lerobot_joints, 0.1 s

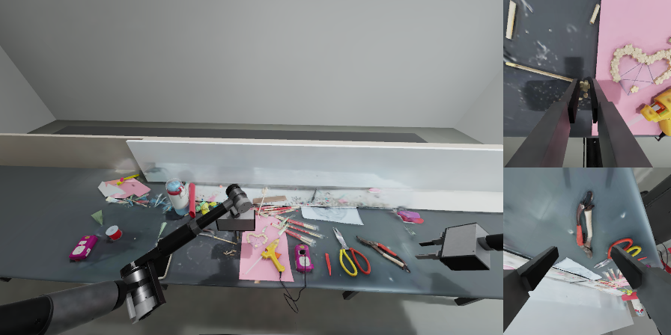R joints 96 -53 -51 -95 54 113 117, 434 -630 134, 31 29 -91, -68 73 0, 60. L joints -118 -103 145 -81 -17 106 -59, 537 61 49, 0 0 -100, -1 -100 0, 11. Torso joints 552. Base. Camera 139 1 770, 77 0 -63, 0 -100 0
{"right_j1.pos": 96.5, "right_j2.pos": -53.3, "right_j3.pos": -51.0, "right_j4.pos": -94.7, "right_j5.pos": 53.7, "right_j6.pos": 112.6, "right_j7.pos": 116.8, "right_grip.pos": 73, "left_j1.pos": -117.9, "left_j2.pos": -102.9, "left_j3.pos": 145.1, "left_j4.pos": -80.5, "left_j5.pos": -16.6, "left_j6.pos": 106.4, "left_j7.pos": -58.8, "left_grip.pos": 13, "t1.pos": 551.5, "forward.pos": 0.0, "left.pos": 0.0, "turn_left.pos": 0.0}

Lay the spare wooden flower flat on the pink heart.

{"right_j1.pos": 96.5, "right_j2.pos": -53.3, "right_j3.pos": -51.0, "right_j4.pos": -94.7, "right_j5.pos": 53.7, "right_j6.pos": 112.6, "right_j7.pos": 116.8, "right_grip.pos": 74, "left_j1.pos": -120.4, "left_j2.pos": -107.6, "left_j3.pos": 147.3, "left_j4.pos": -72.9, "left_j5.pos": -17.1, "left_j6.pos": 103.4, "left_j7.pos": -56.0, "left_grip.pos": 0, "t1.pos": 551.5, "forward.pos": 0.0, "left.pos": 0.0, "turn_left.pos": 0.0}
